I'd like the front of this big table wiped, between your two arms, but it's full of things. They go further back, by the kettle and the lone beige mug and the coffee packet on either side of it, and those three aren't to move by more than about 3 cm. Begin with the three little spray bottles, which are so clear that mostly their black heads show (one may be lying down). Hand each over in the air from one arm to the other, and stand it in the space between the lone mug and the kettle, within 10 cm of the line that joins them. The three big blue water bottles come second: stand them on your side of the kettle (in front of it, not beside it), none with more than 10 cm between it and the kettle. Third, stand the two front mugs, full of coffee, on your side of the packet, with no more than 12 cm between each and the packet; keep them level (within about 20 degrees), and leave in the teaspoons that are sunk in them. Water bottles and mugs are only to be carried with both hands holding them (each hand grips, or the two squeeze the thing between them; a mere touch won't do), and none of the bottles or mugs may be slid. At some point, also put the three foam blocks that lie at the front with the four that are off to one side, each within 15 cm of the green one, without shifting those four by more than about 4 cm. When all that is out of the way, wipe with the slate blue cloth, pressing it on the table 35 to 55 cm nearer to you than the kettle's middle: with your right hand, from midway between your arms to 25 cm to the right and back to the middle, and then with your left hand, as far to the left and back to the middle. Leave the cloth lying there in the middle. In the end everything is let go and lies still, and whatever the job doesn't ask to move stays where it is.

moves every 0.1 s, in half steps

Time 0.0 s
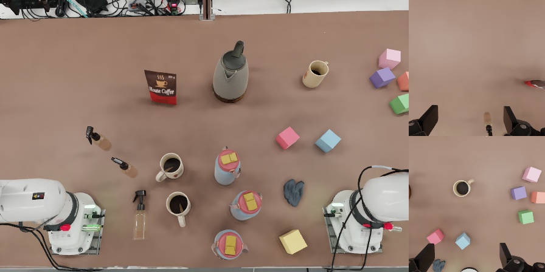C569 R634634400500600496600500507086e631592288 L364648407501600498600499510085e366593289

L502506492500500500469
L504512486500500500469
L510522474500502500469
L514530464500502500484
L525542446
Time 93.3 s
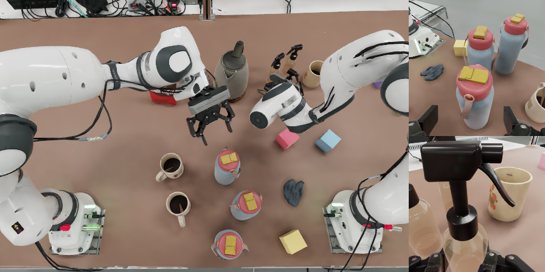C569 R583749403547553570583499444047e608613324 L505698320536567435412500452085e397601296

R502498502500500500530
R500498502500500500522
R500494502502500500509
R500490502
R498484496
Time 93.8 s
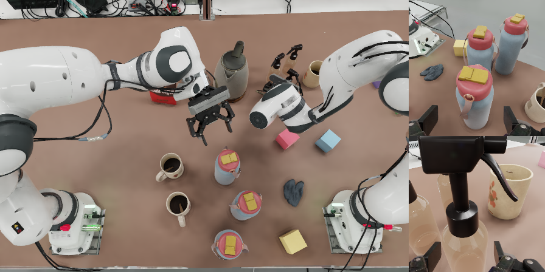C569 R583750403548553570583499444072e608614325 L505698320536567435412500452085e397601296

R494480492
R484468478
R476458464
R469442446
R467426428
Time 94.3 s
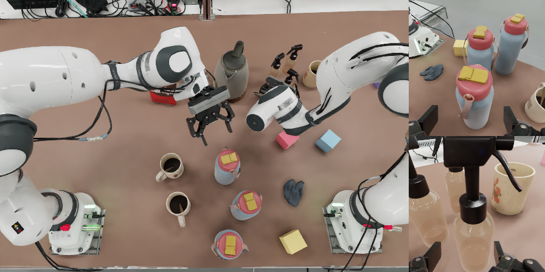C569 R577749400546554570584500445072e607613323 L505698320536567435412500452085e397601296

R477424432
R485410430500498498514
R495402430496494498514
R503400432494492498514
R503394428494488500500
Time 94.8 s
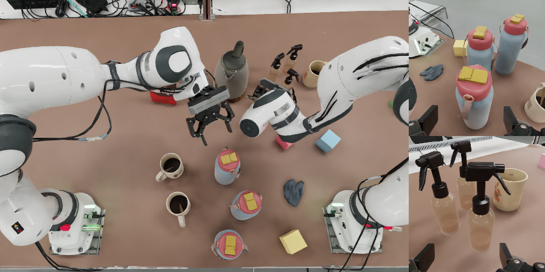C569 R569739391544555571585501447086e607606314 L505697320536567435412500452085e396601296

R505392426492486502500
R509398428492486502500
R511398428492486500500
R513398426492486500500
R511406428492486500500
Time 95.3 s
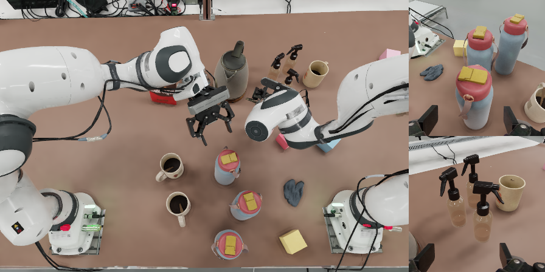C569 R563725380535561571589501455086e611597295 L505697320536567435412500452085e396601296

R509406428492484502500
R507406426492482502500
R509412428494484500500
R505412424494482500500
R499416418494480502500
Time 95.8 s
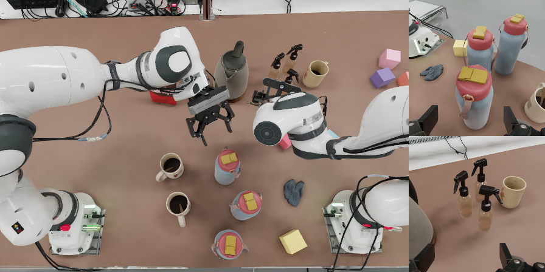C569 R558712370526567569594499465086e617592273 L505697320536567435412500452085e396601296

R499424422494480502500
R499426420492480504500
R497432418490478504500
R495438422490478504500
R491446418488476504500
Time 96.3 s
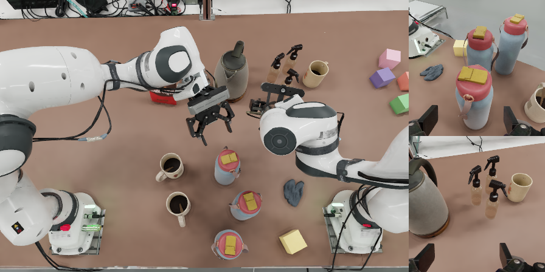C569 R552702356516573566598499478086e626592257 L505697320536567435412500452085e396601296

R487452414488474504500
R487460418486476504500
R485470414486474506500
R483478412484472504500
R485484416484472504500
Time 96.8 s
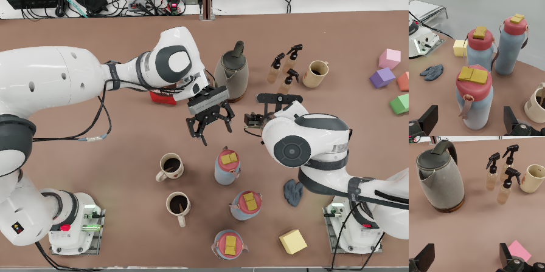C569 R544697341504580560600498495086e636593252 L505697320536567435412500452085e396601296

R481486416482472504500
R477488414482472502500
R477488420482472502500
R473486418482472502500
R469482418482472502500
